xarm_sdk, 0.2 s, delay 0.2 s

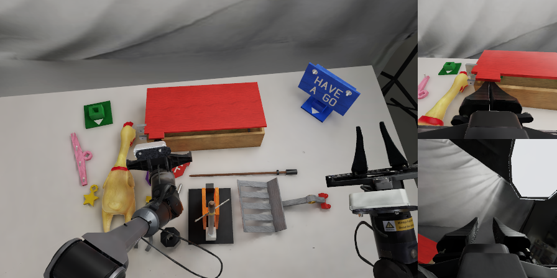R 304 -251 433, 94 8 33, -10 -86 49, 27. L 471 134 111, 94 7 -34, 7 -100 -2, 0. Camera 94 30 899, 43 -4 -90, -9 -100 0
right.set_servo_cartesian([304.0, -251.1, 433.3, 56.6, -53.7, 123.0])
right.set_gripper_position(230)
left.set_servo_cartesian([471.2, 133.5, 111.4, -176.1, -70.0, 0.2])
left.set_gripper_position(0)

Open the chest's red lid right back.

right.set_servo_cartesian([304.0, -251.2, 433.2, 56.5, -53.7, 123.0])
right.set_gripper_position(242)
left.set_servo_cartesian([503.5, 135.1, 189.8, -178.1, -77.8, 3.3])
